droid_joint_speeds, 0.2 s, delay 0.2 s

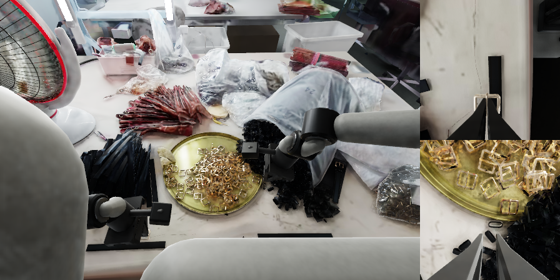R joints -59 51 -81 -113 29 49 -27, 408 -112 72, 6 21 -98, 98 -21 1, 13. L joints -61 84 -101 -125 4 18 -30, 254 224 55, -1 -26 -96, -100 0 1, 1. Torso joints 627. Base. Camera 63 63 590, 69 -1 -72, -1 -100 1

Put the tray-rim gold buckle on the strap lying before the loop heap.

[0.04, -0.15, 0.07, 0.15, 0.01, 0.04, 0.00, 0.84, 0.03, 0.10, -0.02, 0.11, -0.06, -0.18, 0.01, 1.00, 0.000, 0.000, 0.000, 0.00]
